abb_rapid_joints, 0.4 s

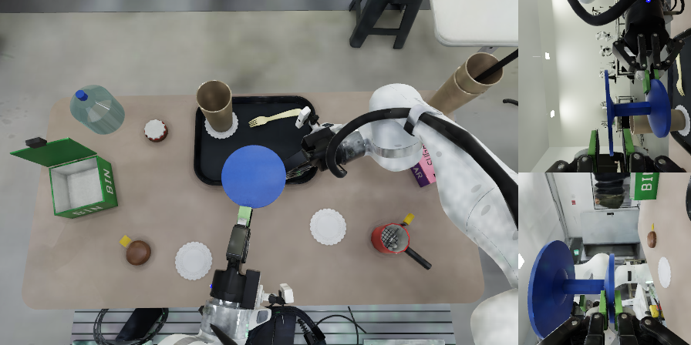R joints 2 30 10 -108 77 85 -45, 486 -38 168, -40 92 1, -1 1 -100, 11. L joints -53 -12 -12 -151 118 113 -56, 395 15 240, 98 -19 0, 0 -2 -100, 30. Camera 314 -17 875, 25 1 -97, -1 -100 -1
T_ROB_R: MoveAbsJ [2.3,29.7,9.9,-107.6,77.3,84.9,-45.3], vmax, fine, tool0;
T_ROB_R: g_MoveTo 10.6;
T_ROB_L: MoveAbsJ [-53.0,-12.4,-11.7,-151.2,118.1,113.1,-56.4], vmax, fine, tool0;
T_ROB_L: g_MoveTo 29.7;

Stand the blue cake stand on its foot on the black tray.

T_ROB_R: g_MoveTo 0.0;
T_ROB_L: MoveAbsJ [-51.6,-9.6,-10.5,-148.4,120.8,114.0,-57.2], vmax, fine, tool0;
T_ROB_L: g_MoveTo 29.5;
